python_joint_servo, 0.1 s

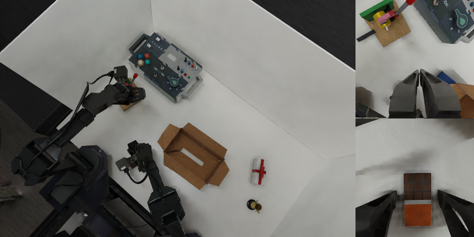R joints 63 43 -1 24 53 -112, 138 153 15, -33 11 -94, 33 95 0, 66. L joints 0 -14 29 -1 60 -45, 331 295 253, 26 0 -97, 68 -71 18, 0. Camera 205 -39 1269, 17 13 -98, 64 -77 1
right.servo_j([1.103, 0.753, -0.017, 0.413, 0.929, -1.946])
right.gripper.move(0.066)
left.servo_j([0.005, -0.246, 0.498, -0.013, 1.049, -0.782])
left.gripper.move(0.000)

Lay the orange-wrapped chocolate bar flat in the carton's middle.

right.servo_j([1.103, 0.749, -0.018, 0.409, 0.933, -1.943])
right.gripper.move(0.032)
